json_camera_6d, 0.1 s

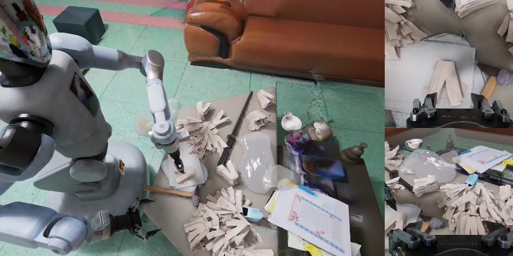R -127 326 782, 76 8 64, 36 77 -53, 103. L -55 198 1042, 19 63 76, 29 70 -65, 58. Camera 1086, 0 -58 -82
{"right": {"position": [-0.127, 0.326, 0.782], "rotation": [0.536, -0.632, -0.559, 0.359, 0.770, -0.527], "gripper": 0.103}, "left": {"position": [-0.055, 0.198, 1.042], "rotation": [0.939, -0.340, 0.051, 0.289, 0.702, -0.651], "gripper": 0.058}}

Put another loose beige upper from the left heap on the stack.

{"done": true}
